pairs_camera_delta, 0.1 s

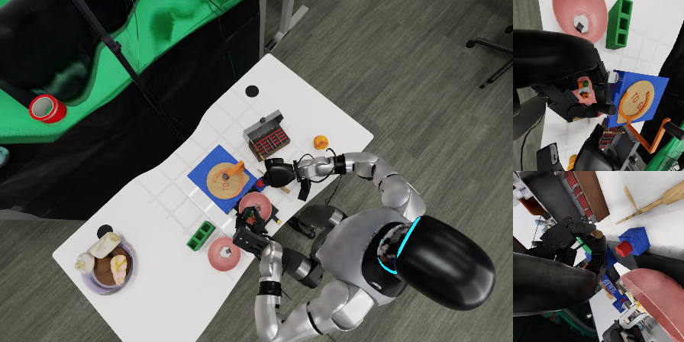R 51 -4 899, -30 -32 90, -83 55 -9, 11, tips -8 78 126, 2 99 124, -44 51 62. L -15 126 792, 12 -93 34, 88 -6 -47, 14, tips -14 -77 124, -12 -99 123, -52 -48 59. Camera 950, 0 -24 -97

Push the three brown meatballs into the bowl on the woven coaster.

R: position x=+6 y=-1 z=-19 rotation rx=+0.1 ry=+0.2 rz=+0.8 grip=-11 | L: position x=+0 y=+0 z=+0 grip=-14 thumb thumb_x=+0 thumb_y=+0 thumb_z=+0 index index_x=+0 index_y=+0 index_z=+0
